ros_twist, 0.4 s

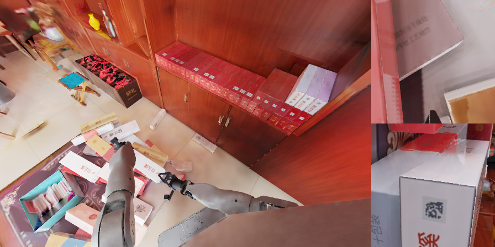R 439 56 75, 74 60 -31, 24 19 95, 89. L 713 231 88, 43 19 -88, 42 -91 1, 0. Base. Head -26 55. Camera 180 28 998, 51 -25 -82, -44 -90 0

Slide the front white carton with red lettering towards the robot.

right_twist: {linear: {x: 0.000, y: 0.001, z: 0.001}, angular: {x: 0.00, y: 0.00, z: 0.00}}
right_gripper: {position: 0.089}
left_twist: {linear: {x: -0.082, y: -0.005, z: 0.006}, angular: {x: 0.00, y: 0.00, z: 0.00}}
left_gripper: {position: 0.000}
cmd_vel: {linear: {x: 0.000, y: 0.000}, angular: {z: 0.000}}
head: {pan: 0.00, tilt: 0.00}
